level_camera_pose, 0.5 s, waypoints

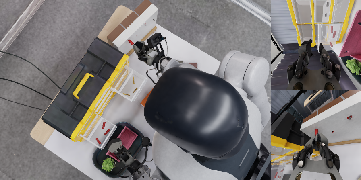R -2 1385 410, -79 22 58, 60 51 62, 4. L -91 1389 2, -68 12 72, 9 99 -8, 20. Camera 1601, 0 99 16, 100 0 0
R499846353421522558560551562004 L477847250432512572509599492020

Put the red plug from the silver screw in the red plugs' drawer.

R512838329406528518529543586000 L483835268490529595525593474022
